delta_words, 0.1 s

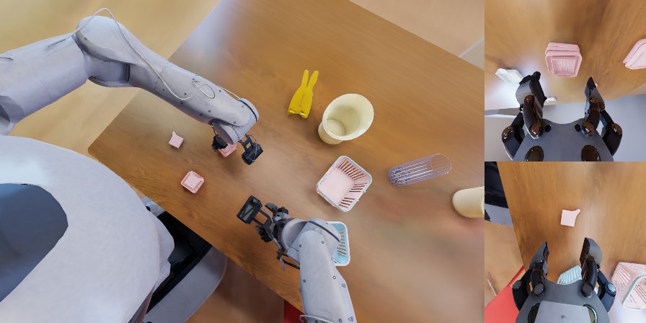R 76 746 14, -34 91 25, 58 0 81, 65. L -59 780 282, -19 97 14, -67 -2 -74, 77. Camera 847, 1 97 25, 100 -1 0

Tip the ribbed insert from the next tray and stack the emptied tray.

R right 0 open 1 L right 2 down 4 near 2 tipaway 6 ccw 2 tipleft 6 open 1
